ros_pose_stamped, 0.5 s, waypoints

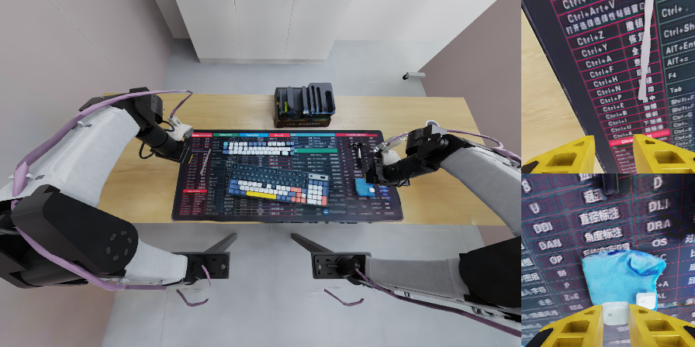R 293 -376 62, -3 1 -100, -15 -99 0, 16. L 364 318 100, -1 0 -100, -24 -97 0, 26. Camera 168 42 587, 27 -1 -96, 0 -100 1
right_pose: {position: {x: 0.2926, y: -0.3762, z: 0.0622}, orientation: {x: -0.997, y: 0.075, z: 0.015, w: 0.002}}
right_gripper: {position: 0.0161}
left_pose: {position: {x: 0.3637, y: 0.3176, z: 0.1002}, orientation: {x: -0.993, y: 0.122, z: 0.007, w: 0.001}}
left_gripper: {position: 0.0256}

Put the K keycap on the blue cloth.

right_pose: {position: {x: 0.2931, y: -0.4027, z: 0.0487}, orientation: {x: -0.998, y: 0.059, z: 0.007, w: -0.005}}
right_gripper: {position: 0.0000}
left_pose: {position: {x: 0.3637, y: 0.3174, z: 0.0999}, orientation: {x: -0.993, y: 0.122, z: 0.009, w: 0.002}}
left_gripper: {position: 0.0259}
